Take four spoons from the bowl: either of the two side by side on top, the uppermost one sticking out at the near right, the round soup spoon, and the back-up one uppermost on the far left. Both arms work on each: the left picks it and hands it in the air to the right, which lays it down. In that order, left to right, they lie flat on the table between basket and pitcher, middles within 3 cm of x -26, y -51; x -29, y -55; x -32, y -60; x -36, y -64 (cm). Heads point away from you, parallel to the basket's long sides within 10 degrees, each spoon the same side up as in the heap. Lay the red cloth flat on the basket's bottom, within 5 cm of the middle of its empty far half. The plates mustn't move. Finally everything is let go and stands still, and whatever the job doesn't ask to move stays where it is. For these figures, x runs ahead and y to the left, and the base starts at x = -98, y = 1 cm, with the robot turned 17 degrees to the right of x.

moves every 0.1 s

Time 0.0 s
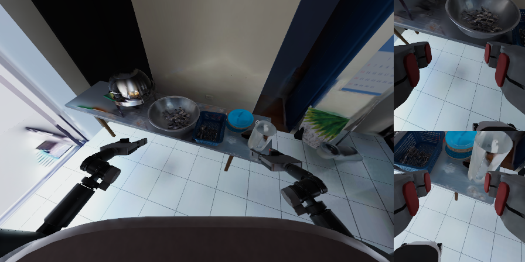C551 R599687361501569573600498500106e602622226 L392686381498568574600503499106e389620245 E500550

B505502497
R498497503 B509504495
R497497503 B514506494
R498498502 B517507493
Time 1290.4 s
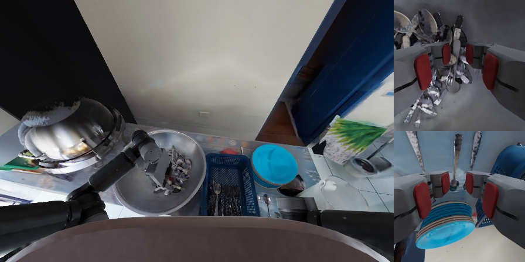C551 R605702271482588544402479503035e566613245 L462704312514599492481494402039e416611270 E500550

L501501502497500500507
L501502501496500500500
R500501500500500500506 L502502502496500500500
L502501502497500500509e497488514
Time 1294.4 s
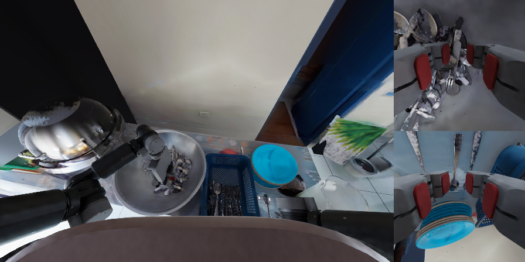C551 R605702271482588544402479503034e566613245 L462705313514598485481488403038e416605278 E500550

hold
L500501500500500500506
R500501500500500500505
hold
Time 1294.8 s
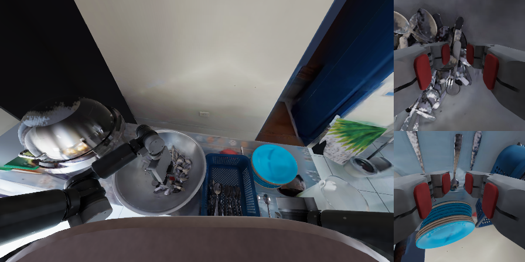C551 R605702272483588544402479503032e566613245 L462705313514598485481488403041e416605278 E500550

L500500500500500500506
R500500500500500500507
hold
L500501500500500500509
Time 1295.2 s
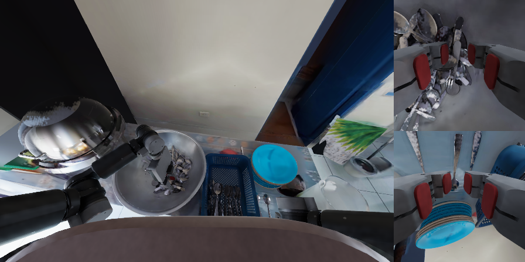C551 R605702272482588544402479503033e566613245 L462705313514598485481488403041e416605278 E500550

R500501500500500500505
hold
L500500500500501500507
hold
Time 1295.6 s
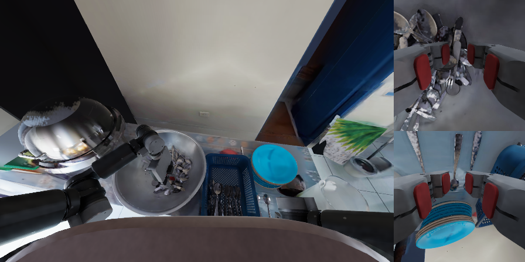C551 R605702272483588544402479503035e566613245 L463705313514598485481488403040e416605278 E500550

hold
L500501500500500500509
hold
R500500500500500500505
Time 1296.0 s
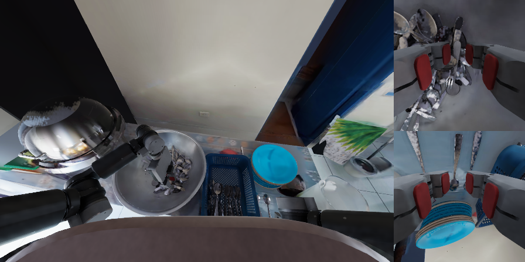C551 R605702272483588544402479503037e566613245 L462705313514598485481488403039e416605278 E500550

L500500500500500500507
hold
hold
L500501500500500500505
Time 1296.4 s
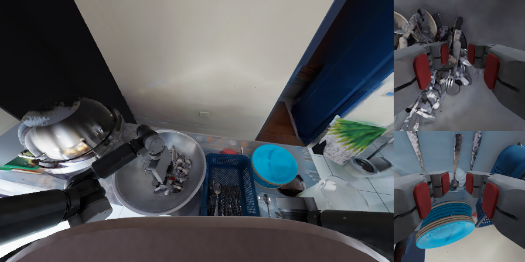C551 R605702272483588544402479503035e566613245 L462705313514598485481488403043e416605278 E500550

hold
hold
R500501500500500500506 L500500500500500500505
L500500500500500500506
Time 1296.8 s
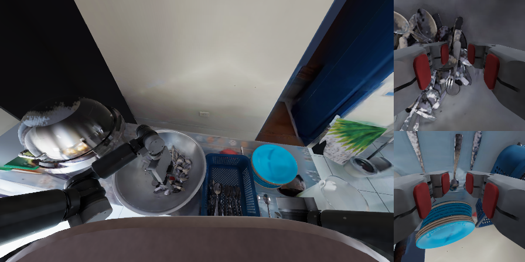C551 R605702272483588544402479503035e566613245 L462705313514598485481488403040e416605278 E500550

hold
hold
R500500500500500500506 L500500500500500500506
hold
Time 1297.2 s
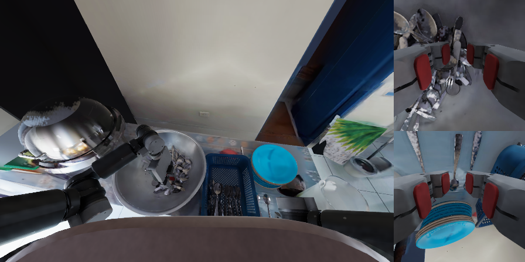C551 R605702272483588544402479503033e566613245 L462705313514598485481488403037e416605278 E500550

hold
L500501500500500500507
hold
hold
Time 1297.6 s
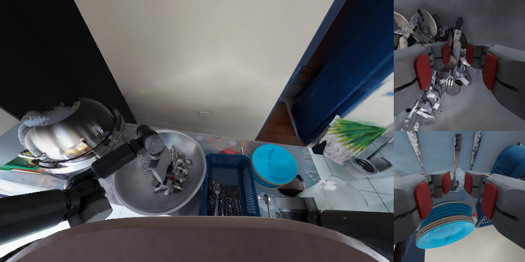C551 R605702272483588544402479503032e566613245 L463705313514598485481488403036e416605278 E500550

L500500500500500500508
R500501500500500500505
hold
L500501500500500500508
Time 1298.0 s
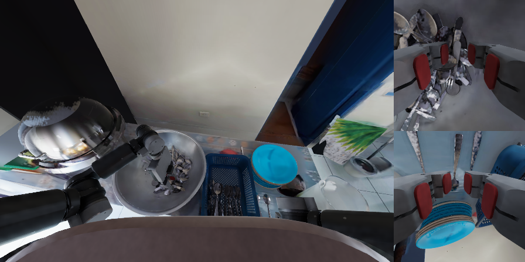C551 R605702272483588544402479503033e566613245 L463705313514598485481488403042e416605278 E500550

R500500499500500500507
hold
L501501500500500499496
L501502500500500498492
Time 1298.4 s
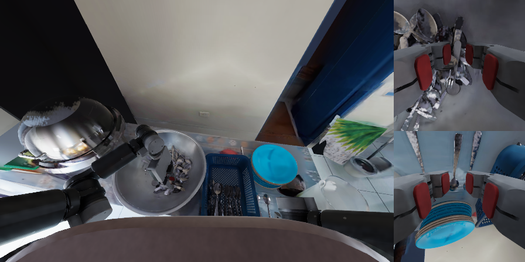C551 R605702272482588544402479503037e566613245 L462705313514598485481488403034e416605278 E500550

L501503500
L501503500500500498500
L502502500500500498505
L501503499500500498500
